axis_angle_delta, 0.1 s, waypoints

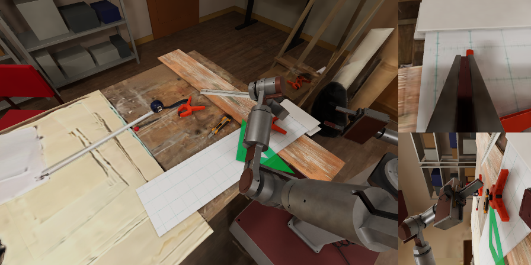R 268 -207 123, 95 32 -1, -1 0 -100, 84. L 459 -91 88, -10 -70 -70, -99 14 0, 0. Camera 222 595 725, 46 -39 -79, -64 -76 0

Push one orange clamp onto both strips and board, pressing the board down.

right position: 0.1 0.0 -0.1; rotation: -0.78 0.59 -0.20 0.3; gripper: 8.4
left position: 1.3 4.0 -1.0; rotation: 0.25 -0.10 -0.96 1.2
